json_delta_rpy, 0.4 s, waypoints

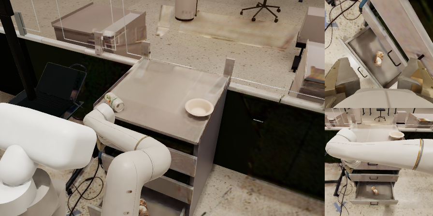R 570 156 687, 34 11 -93, 77 -61 21, 94. Camera -232 -425 1678, 73 29 -62, 38 -93 2

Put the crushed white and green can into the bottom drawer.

{"arm": {"position": {"x": 13.5, "y": 41.7, "z": 143.5}, "rotation": {"roll": -1.0, "pitch": -0.2, "yaw": 4.3}, "grip": 0.59}}
